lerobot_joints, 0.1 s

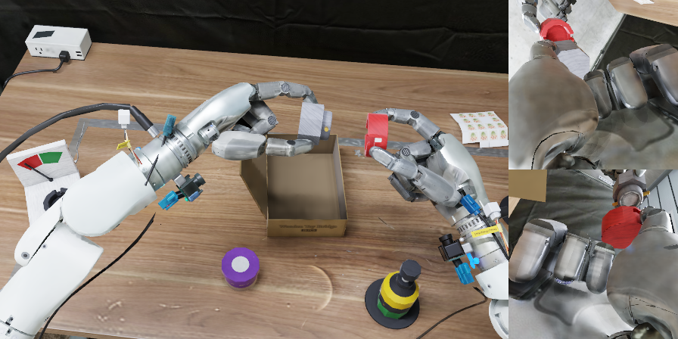R joints -70 -46 -14 -121 39 14 -1, 471 -67 340, 9 98 19, -99 6 12, 52, tips -47 -135 234, -45 -199 235, -13 -144 130, 6 -146 130, 25 -150 123. L joints 58 40 8 -124 -13 -1 -19, 477 25 348, -3 -96 -27, 99 -7 13, 48, tips -40 135 237, -40 193 237, -12 143 138, 9 144 134, 28 149 125. Camera 25 52 849, 60 6 -80, 9 -100 0
{"right_j1.pos": -69.6, "right_j2.pos": -46.3, "right_j3.pos": -14.3, "right_j4.pos": -121.4, "right_j5.pos": 39.1, "right_j6.pos": 14.5, "right_j7.pos": -0.9, "right_grip.pos": 55, "right_thumb_x.pos": -47.2, "right_thumb_y.pos": -135.0, "right_thumb_z.pos": 233.7, "right_index_x.pos": -44.9, "right_index_y.pos": -199.5, "right_index_z.pos": 235.1, "right_middle_x.pos": -13.3, "right_middle_y.pos": -144.1, "right_middle_z.pos": 130.4, "right_ring_x.pos": 6.0, "right_ring_y.pos": -145.6, "right_ring_z.pos": 130.0, "right_little_x.pos": 24.7, "right_little_y.pos": -150.3, "right_little_z.pos": 122.7, "left_j1.pos": 58.4, "left_j2.pos": 40.0, "left_j3.pos": 8.4, "left_j4.pos": -124.0, "left_j5.pos": -12.9, "left_j6.pos": -1.1, "left_j7.pos": -19.1, "left_grip.pos": 51, "left_thumb_x.pos": -40.1, "left_thumb_y.pos": 135.2, "left_thumb_z.pos": 237.2, "left_index_x.pos": -40.4, "left_index_y.pos": 193.0, "left_index_z.pos": 237.0, "left_middle_x.pos": -12.2, "left_middle_y.pos": 143.3, "left_middle_z.pos": 138.2, "left_ring_x.pos": 8.7, "left_ring_y.pos": 144.2, "left_ring_z.pos": 133.9, "left_little_x.pos": 28.5, "left_little_y.pos": 149.2, "left_little_z.pos": 125.1}

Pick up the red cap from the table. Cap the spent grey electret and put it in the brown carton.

{"right_j1.pos": -70.2, "right_j2.pos": -44.6, "right_j3.pos": -15.2, "right_j4.pos": -123.7, "right_j5.pos": 40.1, "right_j6.pos": 13.9, "right_j7.pos": -3.0, "right_grip.pos": 10, "right_thumb_x.pos": -47.5, "right_thumb_y.pos": -134.4, "right_thumb_z.pos": 233.7, "right_index_x.pos": -44.7, "right_index_y.pos": -198.7, "right_index_z.pos": 235.1, "right_middle_x.pos": -13.3, "right_middle_y.pos": -144.1, "right_middle_z.pos": 130.4, "right_ring_x.pos": 6.0, "right_ring_y.pos": -145.6, "right_ring_z.pos": 130.0, "right_little_x.pos": 24.7, "right_little_y.pos": -150.3, "right_little_z.pos": 122.6, "left_j1.pos": 57.3, "left_j2.pos": 37.9, "left_j3.pos": 11.8, "left_j4.pos": -125.5, "left_j5.pos": -11.5, "left_j6.pos": 1.1, "left_j7.pos": -17.3, "left_grip.pos": 0, "left_thumb_x.pos": -40.1, "left_thumb_y.pos": 135.2, "left_thumb_z.pos": 237.2, "left_index_x.pos": -40.3, "left_index_y.pos": 192.9, "left_index_z.pos": 237.0, "left_middle_x.pos": -12.2, "left_middle_y.pos": 143.3, "left_middle_z.pos": 138.2, "left_ring_x.pos": 8.7, "left_ring_y.pos": 144.1, "left_ring_z.pos": 134.0, "left_little_x.pos": 28.5, "left_little_y.pos": 149.2, "left_little_z.pos": 125.0}
